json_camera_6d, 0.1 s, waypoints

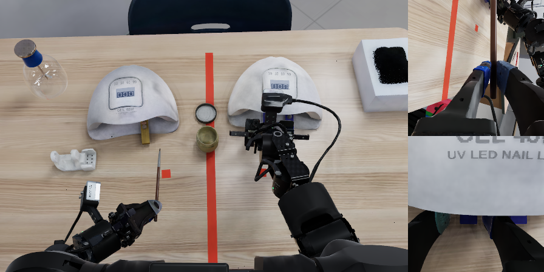R 145 -23 934, 6 -24 97, 100 6 -5, 32. L -86 129 740, 72 -38 59, 38 -49 -78, 6. Camera 867, -3 -41 -91
{"right": {"position": [0.145, -0.023, 0.934], "rotation": [0.046, -0.969, -0.241, 0.997, 0.060, -0.050], "gripper": 0.032}, "left": {"position": [-0.086, 0.129, 0.740], "rotation": [-0.584, -0.784, 0.211, 0.382, -0.495, -0.781], "gripper": 0.006}}

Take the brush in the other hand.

{"right": {"position": [0.140, -0.003, 0.915], "rotation": [0.037, -0.970, -0.239, 0.998, 0.049, -0.046], "gripper": 0.032}, "left": {"position": [-0.086, 0.128, 0.740], "rotation": [-0.580, -0.789, 0.202, 0.389, -0.486, -0.782], "gripper": 0.000}}
